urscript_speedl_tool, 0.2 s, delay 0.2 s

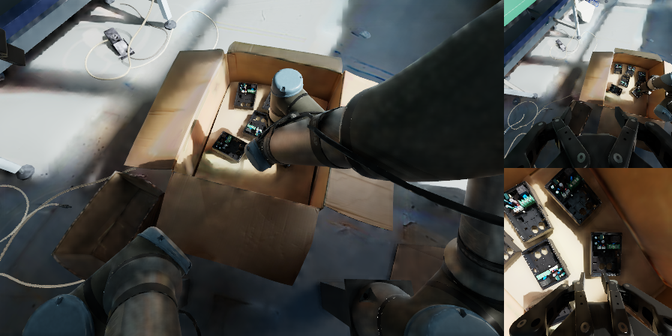R 88 749 411, 5 100 3, 63 0 -78, 37. L -362 234 258, 0 89 45, 100 0 0, 88. Camera 838, -1 93 38, 100 1 0

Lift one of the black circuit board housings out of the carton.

speedl(in_tool([0.033, -0.007, 0.114, -0.02, -0.10, 0.00]), a=5) # right
rq_move(146) # right
speedl(in_tool([0.024, 0.122, 0.133, -0.55, -0.60, 0.03]), a=5) # left
rq_move(121) # left
